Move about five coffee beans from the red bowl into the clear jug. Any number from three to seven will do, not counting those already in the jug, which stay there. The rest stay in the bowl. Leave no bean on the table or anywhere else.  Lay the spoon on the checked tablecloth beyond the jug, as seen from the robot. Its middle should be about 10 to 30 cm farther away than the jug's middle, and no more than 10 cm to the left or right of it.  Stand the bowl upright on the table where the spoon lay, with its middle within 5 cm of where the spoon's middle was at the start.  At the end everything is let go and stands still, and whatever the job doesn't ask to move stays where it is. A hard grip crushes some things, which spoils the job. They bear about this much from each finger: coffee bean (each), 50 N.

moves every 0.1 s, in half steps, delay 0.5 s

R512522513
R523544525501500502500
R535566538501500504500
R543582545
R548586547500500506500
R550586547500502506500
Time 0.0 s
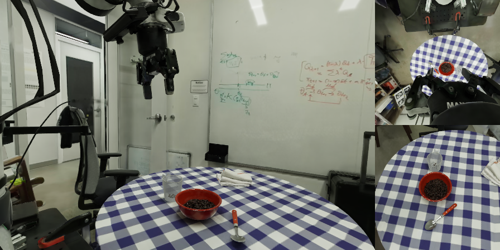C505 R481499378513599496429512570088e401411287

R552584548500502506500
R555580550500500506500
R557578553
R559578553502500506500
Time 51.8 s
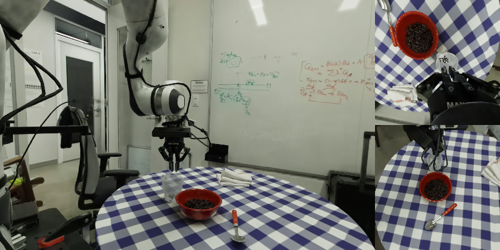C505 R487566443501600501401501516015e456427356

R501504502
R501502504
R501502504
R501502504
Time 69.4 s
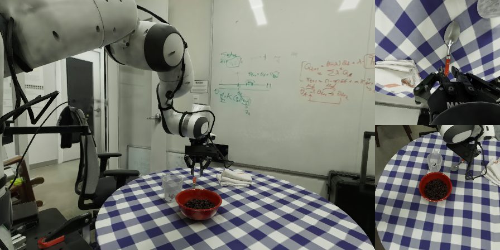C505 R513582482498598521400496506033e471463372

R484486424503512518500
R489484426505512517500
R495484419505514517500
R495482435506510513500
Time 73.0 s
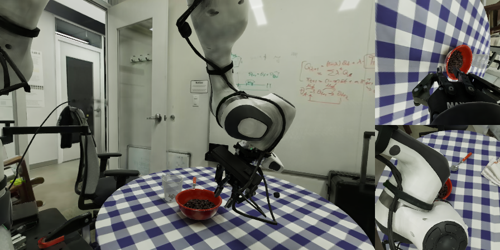C505 R527575398465589529437454563040e484433326

R501502520508498498500
R502502516506498498500
R503500510
R503500505
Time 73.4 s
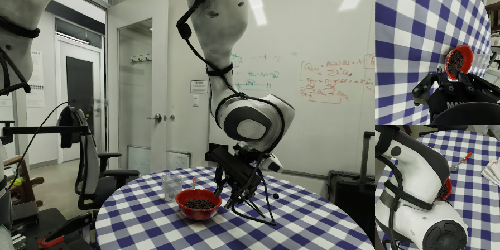C505 R527576398465589530437454563040e484434326

R505498503
R504498501
hold
hold
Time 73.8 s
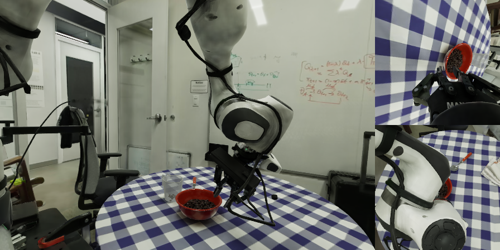C505 R527576400466588532436453561040e485434327

hold
hold
hold
R496516499
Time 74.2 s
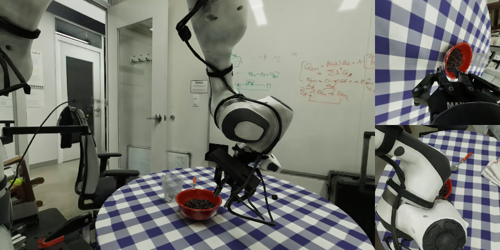C505 R528576401466588532436453561040e485435327

R492530502
R492534502
R493536506
R494532510
R495528512
R495524512
R496520509
R496520509
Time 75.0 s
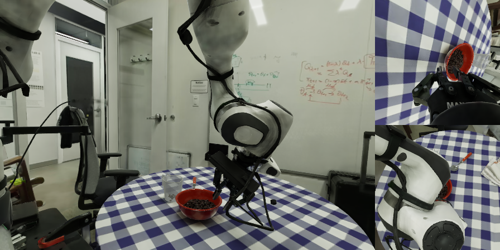C505 R526580401465588533437452561040e486437327

R496520509
R496520509
R498516507
R500510506
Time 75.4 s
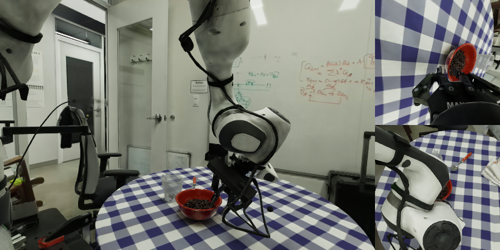C505 R525583402464587533437451561040e488439327

R503506503
R503504503
R502504501
R502504501
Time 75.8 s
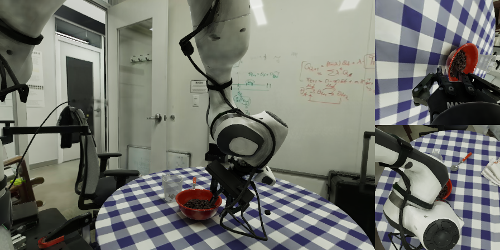C505 R524586403464587533437451561040e489440328

hold
hold
R501502496
R501502496
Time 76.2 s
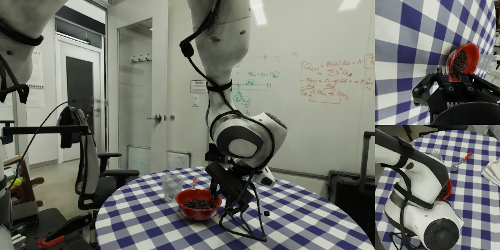C505 R524586403465587533437451561040e489441328

R501500496
hold
hold
hold
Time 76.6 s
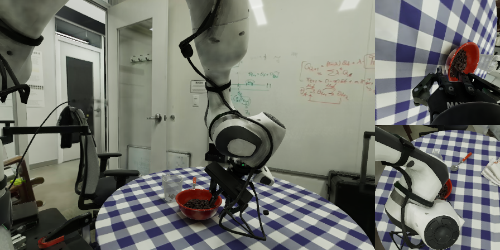C505 R524586404465588533436452560040e489441329

hold
R497498503500500500490
R493498506500500500490
R493498504500500500461
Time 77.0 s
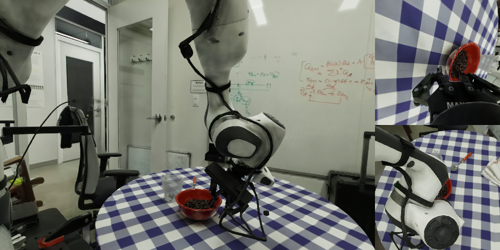C505 R524587403466588532436453561040e489441329

R495498503500500500470
R496498501500502500472
R498498501500502500483
R498498499500502500493
R498498499500502500494
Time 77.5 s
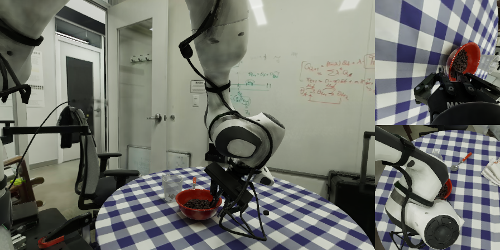C505 R524587404465588532436453560028e489441329

R498498499500502500494
R498498499500502500494
hold
hold
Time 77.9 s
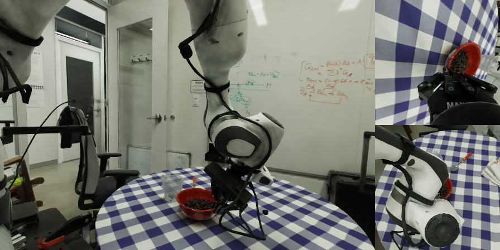C505 R524587404465588532436453560006e489441330

hold
hold
R499482498
R501466498
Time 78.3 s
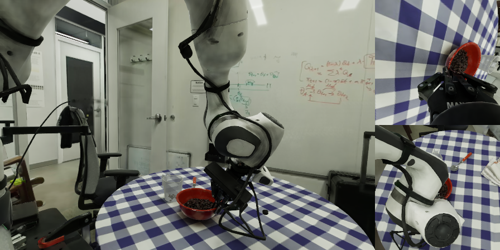C505 R524587404465588532436453560006e489441330

R524452481
R545442467
R539448467
R551460458
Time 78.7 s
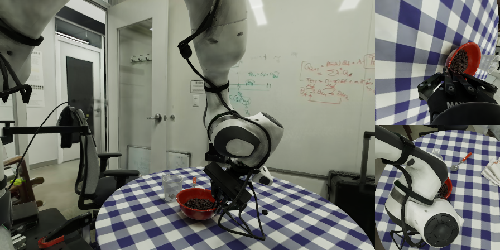C505 R524587404466588533436453561006e488440329

R559474451499494504494
R557484456499492504494
R564490454499490504494
R570494452501490504494
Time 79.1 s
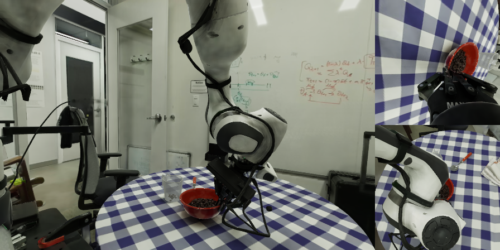C505 R529582401468589533437454562006e488439328

R564498460501490504494
R564504462501490504494
R559510466502490506494
R554512471502490506494
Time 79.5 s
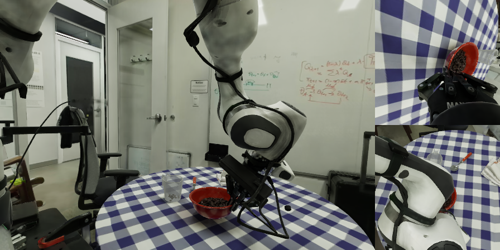C505 R537579394469589533438454564006e488438325

R540512479501490504494
R529518486503490503494
R520524491501490504494
R517526493501490504494
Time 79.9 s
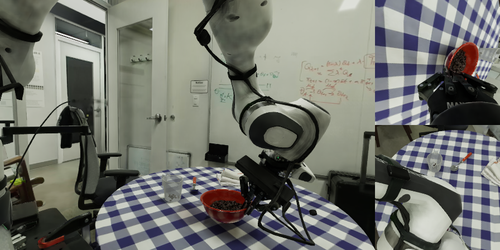C505 R546579388469589533438455564006e490440323

R514524492501490504494
R514520492501490504494
R513520494501490504494
R511520495501490504494
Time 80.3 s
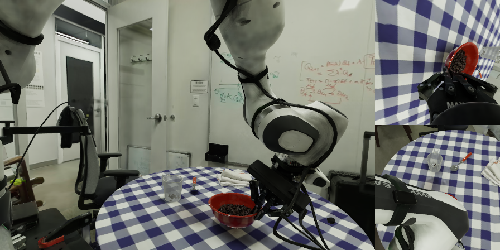C505 R550581385469589533438454564006e492443322

R509520496501490504494
R507518496501490504494
R507512496501490502494
R508508498501490502494
